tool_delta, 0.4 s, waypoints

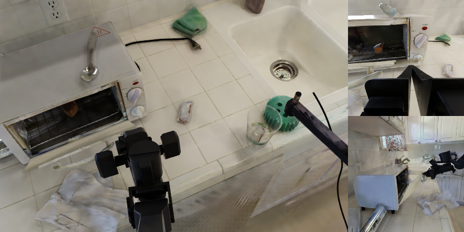R -114 676 408, -31 31 90, 95 1 32, 0. Camera 808, -2 82 57, 100 2 0

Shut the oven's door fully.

R561493552508495495500
